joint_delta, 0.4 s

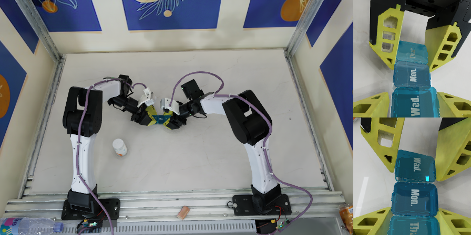R joints 31 125 76 -9 -44 -45, 356 39 20, -3 79 -61, 100 1 -4, 39. L joints -11 131 90 -56 57 73, 360 86 34, -24 -80 -56, -93 2 37, 43. Camera -178 -11 956, 50 0 -86, -2 -100 -2

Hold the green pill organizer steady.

R503499496502501481497 L512578597396545482514
